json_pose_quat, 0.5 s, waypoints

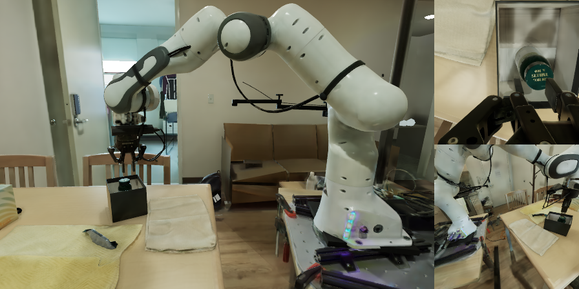R 713 -155 158, 1 2 -100, 78 63 2, 31. Camera 256 616 443, 15 -96 -22, -99 -15 1
{"arm": {"position": [0.713, -0.155, 0.158], "rotation": [0.003, 0.431, 0.902, 0.010], "gripper": 0.031}}

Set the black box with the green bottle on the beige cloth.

{"arm": {"position": [0.669, -0.169, 0.155], "rotation": [-0.002, 0.430, 0.903, 0.000], "gripper": 0.032}}
